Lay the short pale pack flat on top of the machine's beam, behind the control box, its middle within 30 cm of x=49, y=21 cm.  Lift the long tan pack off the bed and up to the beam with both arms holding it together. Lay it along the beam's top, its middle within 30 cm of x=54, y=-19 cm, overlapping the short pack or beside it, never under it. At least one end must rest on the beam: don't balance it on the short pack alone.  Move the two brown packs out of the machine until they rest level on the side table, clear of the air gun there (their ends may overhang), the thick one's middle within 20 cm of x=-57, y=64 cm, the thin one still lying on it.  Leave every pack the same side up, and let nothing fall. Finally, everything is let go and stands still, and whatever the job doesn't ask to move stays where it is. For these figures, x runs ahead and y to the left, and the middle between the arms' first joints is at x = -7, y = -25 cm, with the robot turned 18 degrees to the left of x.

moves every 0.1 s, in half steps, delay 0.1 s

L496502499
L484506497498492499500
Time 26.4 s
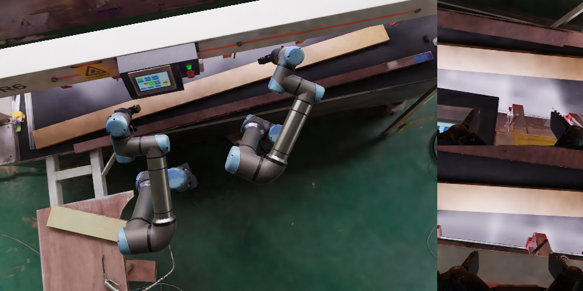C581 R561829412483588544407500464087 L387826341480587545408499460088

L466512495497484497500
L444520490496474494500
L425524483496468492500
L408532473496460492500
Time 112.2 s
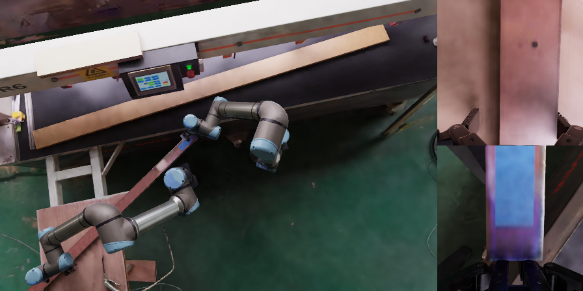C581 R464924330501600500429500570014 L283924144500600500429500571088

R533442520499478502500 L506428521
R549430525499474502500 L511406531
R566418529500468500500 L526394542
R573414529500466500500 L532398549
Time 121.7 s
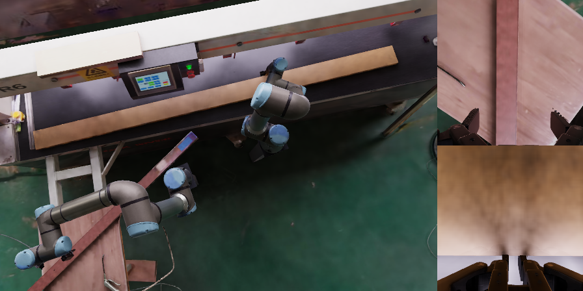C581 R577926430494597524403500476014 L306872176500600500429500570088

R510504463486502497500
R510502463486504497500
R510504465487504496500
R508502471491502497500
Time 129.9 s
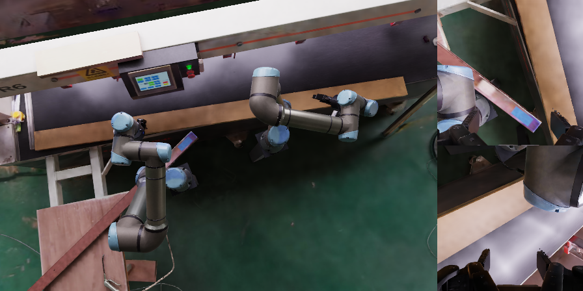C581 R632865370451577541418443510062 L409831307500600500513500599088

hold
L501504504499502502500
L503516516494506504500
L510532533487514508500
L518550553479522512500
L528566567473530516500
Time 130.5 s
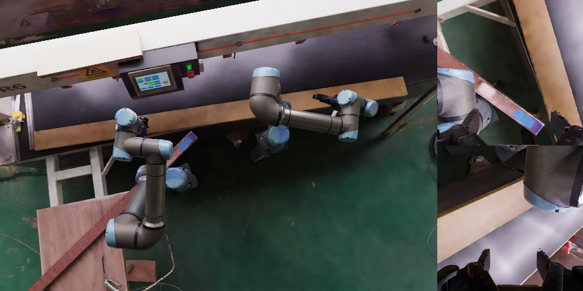C581 R632865370451577541418443510062 L410835311497600495519505598088

L538582574469536523500
L552594579467544529500
L566604579464550537500
L577612577465556541500
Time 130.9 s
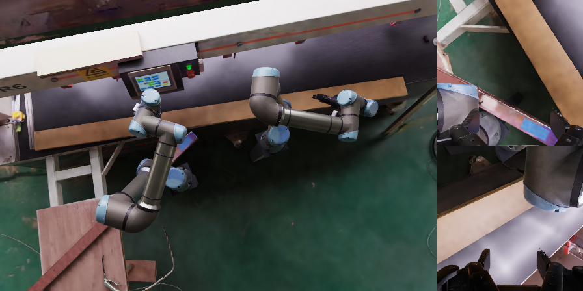C581 R632865370451577541418443510062 L417849324478595479538528588088

L589616568465562547500
L597616558468566550500
L604614548471570554500
L607612538475574555500
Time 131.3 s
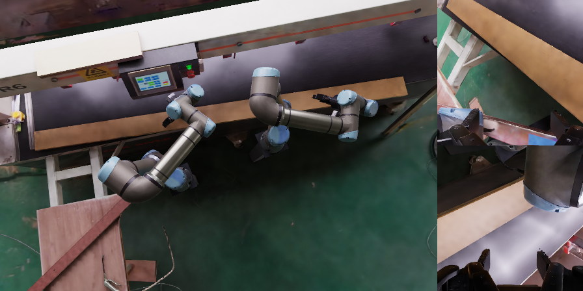C581 R632865370451577541418443510062 L433870336443578476555558560088

L611606527478578558500
L611600516485578558500
L607592507489578558500
L604584499492576554500
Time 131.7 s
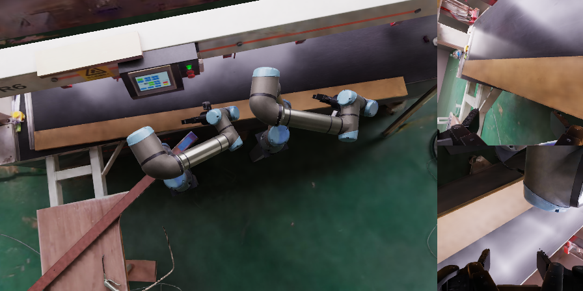C581 R632865370451577541418443510062 L453889341414550504549583525088

L597572493495574553500
L593564487499570548500
L584554484500566544500
L575546483502558539500
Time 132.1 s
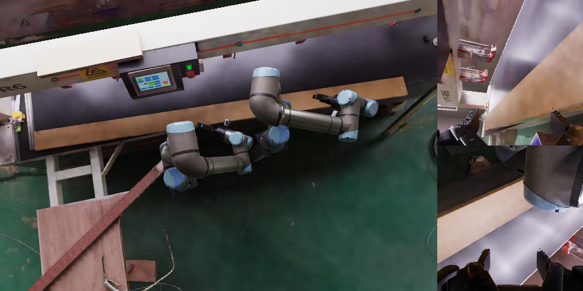C581 R632865370451577541418443510062 L471902340413522544526596504088

L563538483503550535500
L550530483504540527500
L536522487502530520500
L522512493501518511500
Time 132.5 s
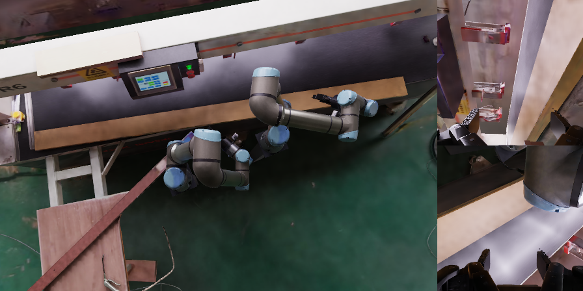C581 R632865370451577541418443510062 L482908337426506567508600501088

L510506497500508506500
hold
hold
hold
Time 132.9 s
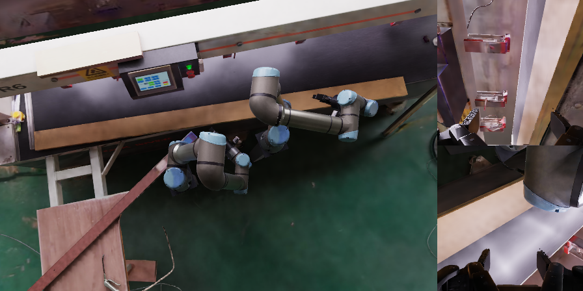C581 R632865370451577541418443510062 L485909336432502573503600500088

hold
R504506499499502502500
R517520499501504509500
R534542494506510519500
R547566491511516529500
R555588487515520537500
R555606487515524543500
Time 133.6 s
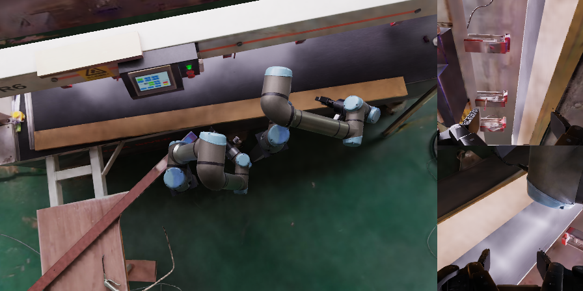C581 R638873369445568548427433512062 L485909336432502573503600500088

R551620486517526548500
R541628486521530551500
R527630488522530554500
R513628492523532552500
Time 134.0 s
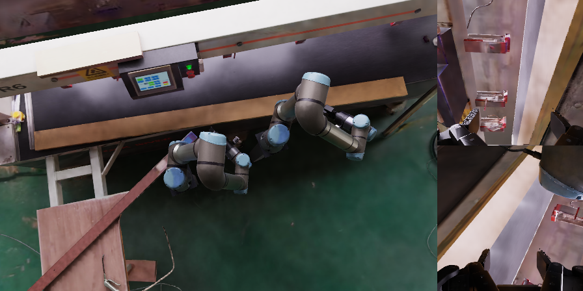C581 R646892367438547562449415514062 L485909336432502573503600500088

R501618496521530551500
R491606501520528547500
R485588506519524542500
R482572509516522533500
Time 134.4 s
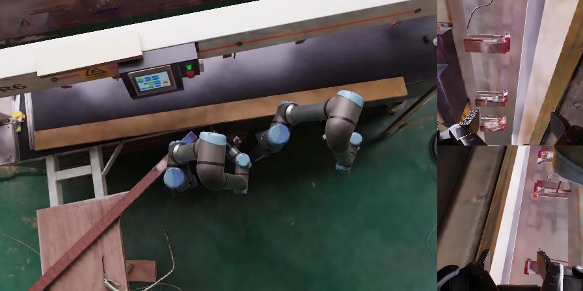C581 R647915366441515580485401507062 L485909336432502573503600500088

R484552509513516525500
R489530507508510515500
R497512503504504508500
hold
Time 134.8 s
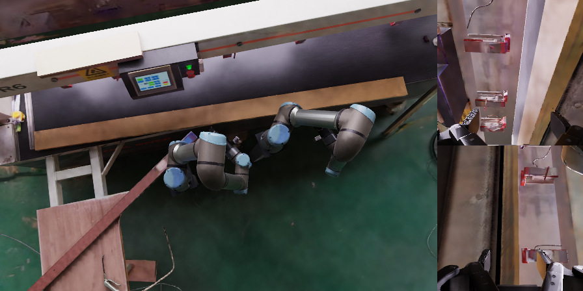C581 R644924367448500585500400500062 L485909336432502573503600500088

hold
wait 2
R496504511500500500492
R491508520500500500492
R491506520500500500493
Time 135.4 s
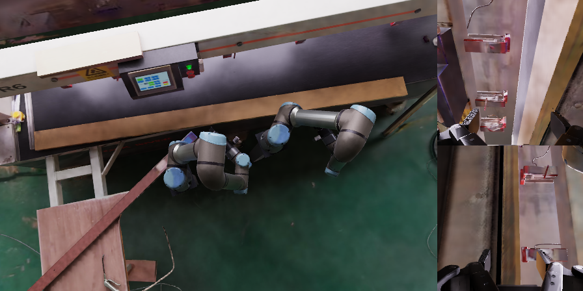C581 R644925368449500586500400500058 L485909336432502573503600500088

R489504520
R488502523
R489502520
R490500518
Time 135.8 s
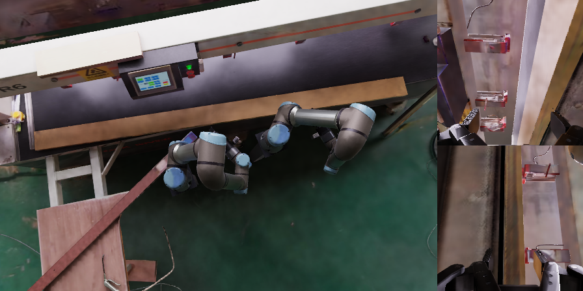C581 R642926372449500586500400500054 L485909336432502573503600500088

R487500519
R487500519
R489500520
R489500521
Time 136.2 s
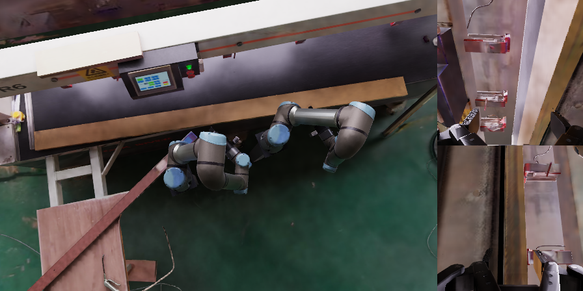C581 R640926375449500586500400500054 L485909336432502573503600500088

R489498520
R495498509500500500488
R500498500500500500488
R500498500500500500484
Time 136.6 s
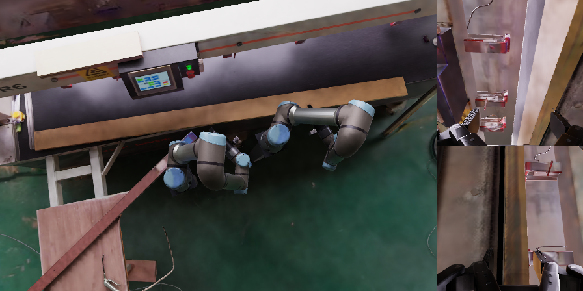C581 R639926378449500586500400500048 L485909336432502573503600500088

R500498500500500500495
R500498500500500500491
R500496500
R500496500498500499493
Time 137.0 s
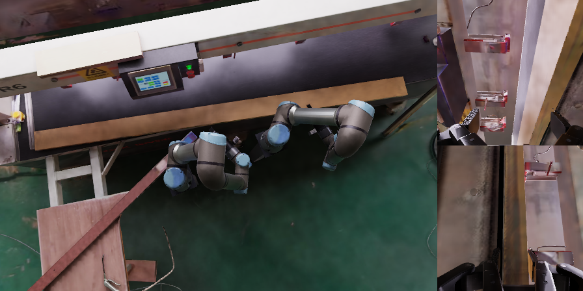C581 R639925378449499586501400500035 L485909336432502573503600500088

hold
R498498499500500500494
hold
R500498500500500500470
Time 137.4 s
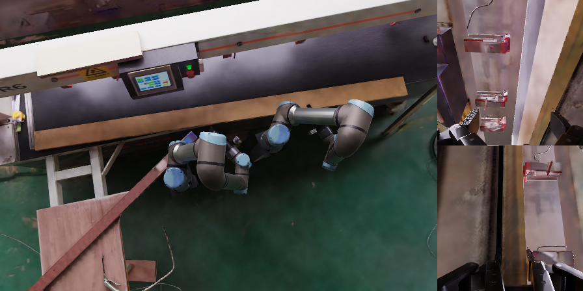C581 R639925378449500586500400500029 L485909336432502573503600500088

R500496500500500500471
R500496500500500500471
R498498499500500500472
hold
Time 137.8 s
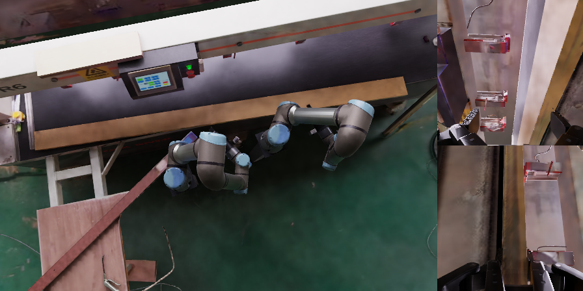C581 R639925378449500586500400500028 L485909336432502573503600500088

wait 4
R500496500
R499494502 L499502502
R499490502
R499488502
R500484500 L497502501
R500482500501500498490 L497504501
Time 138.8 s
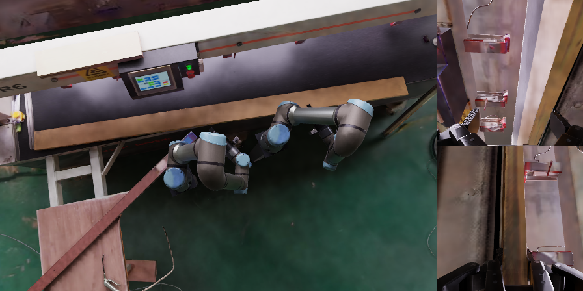C581 R639924378449501586500400500028 L485909336432502573503600500088

R500478500 L497504503
R499478502 L499504504
R499478502 L497504503500500500494
R499476502 L497504501500500500494
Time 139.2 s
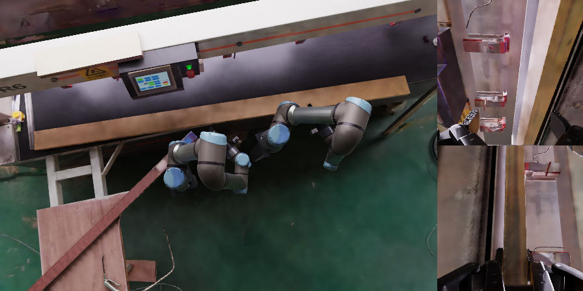C581 R639920377449501586498400500028 L484910337432502573503600500088

R499476502 L497504501500500500493
R500476500503500499490 L499504504
R504478501 L499504504
R506476502 L499504504
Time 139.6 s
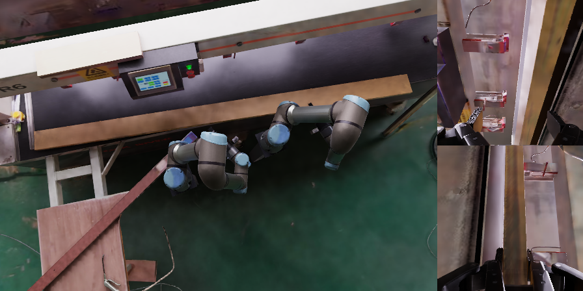C581 R639917378449501586498400500028 L484911337432502573503600500081

R512480502 L497504501
R514482503 L497504503
R518486504 L497504503500500500494
R520488505501500498490 L499504504500500500494
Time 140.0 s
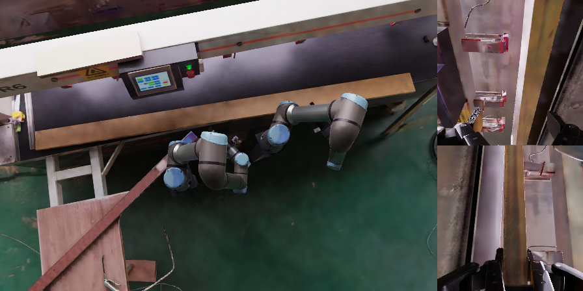C581 R641913378448501586498400499028 L483912337432502573503600500081

R522492503 L497506501500500500493
R522494503 L497506501
R522494503 L497504503
R521496505 L499504504
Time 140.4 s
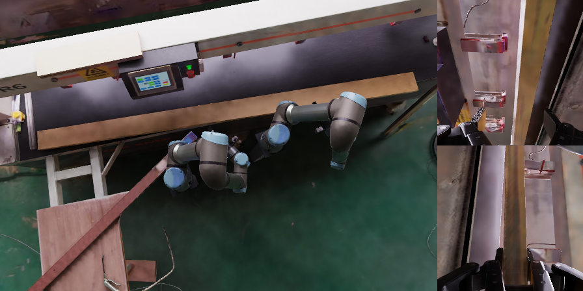C581 R644912378448501586497400499028 L483912338432502573503600500074

R522496503 L499504504
R521498505 L499504502
R524496504 L497504501500500500495
R523496506 L497504503500500500495
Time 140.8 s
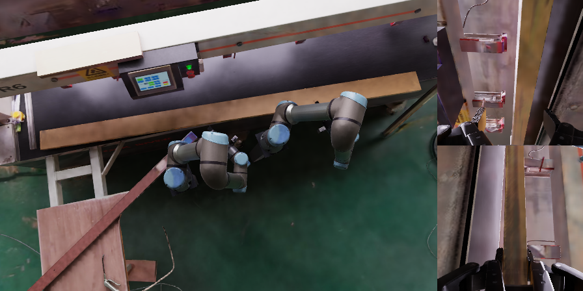C581 R648912379448501586497400499028 L483913338432502573503600500074

R524496504 L497504503500500500493
R521498505 L499504504
R522498503 L497504501
R521498505 L497504503
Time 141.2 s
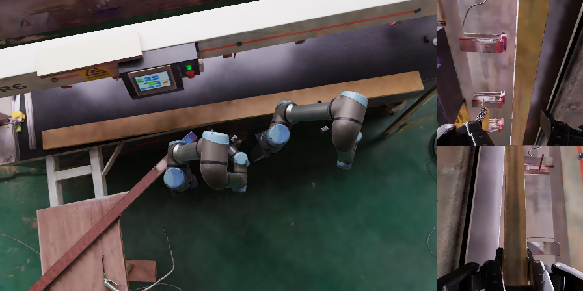C581 R651911379448501586497400499028 L482914338432502573503600500067

R522498503 L497504503
R522498503 L499504504
R522498503 L499504502500500500495
R521498505 L497504501500500500495
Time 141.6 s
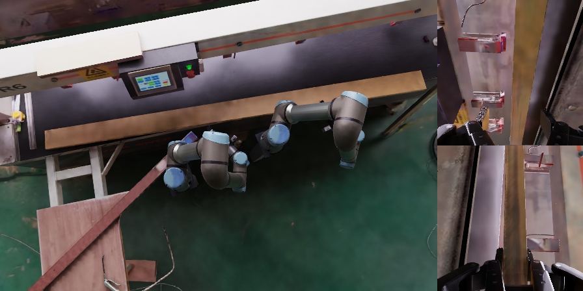C581 R655911380448501586497400499028 L482914339432502573503600500067

R523498506 L497506501500500500493
R524498504 L497506503
R524498504 L499504504
R522500503 L499504504
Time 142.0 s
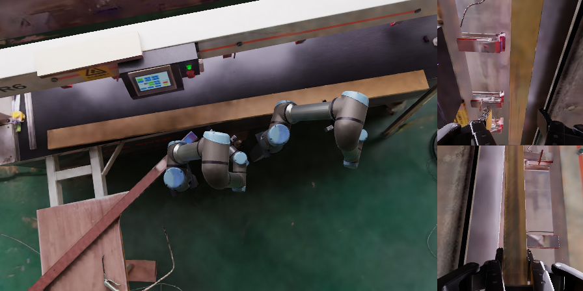C581 R659911380448501586497400499028 L481915339432502573503600500060

R521498505 L499504504
R521498505 L497504503
R516498503
R514500503 L497502501500500500495
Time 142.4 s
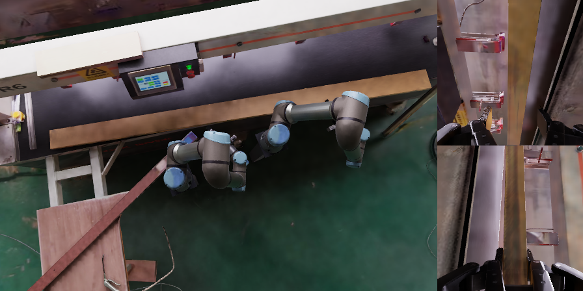C581 R663911381448501586497400499028 L481916340432502573503600500060

R512500502 L499502502500500500495
R516498503 L499504502500500500495
R512498502
R512498502
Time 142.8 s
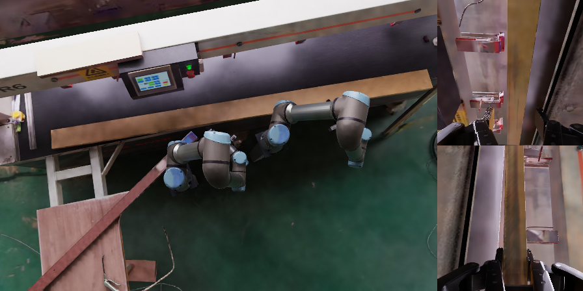C581 R665911381448501586497400499028 L481916340432502573503600500055

R509500503 L499502502
R511500504
R509500503
R510498501
